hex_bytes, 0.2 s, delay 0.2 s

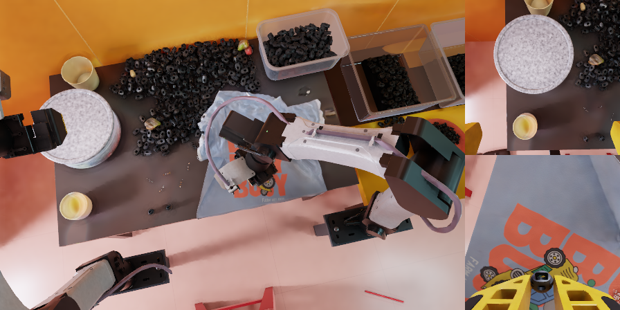R 40 784 169, -19 97 -15, -57 1 82, 15. L -359 514 187, -9 88 47, 98 0 20, 94. Camera 834, 0 96 27, 100 0 0

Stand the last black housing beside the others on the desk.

8BC80F8678108F782EE53800800800800800800000
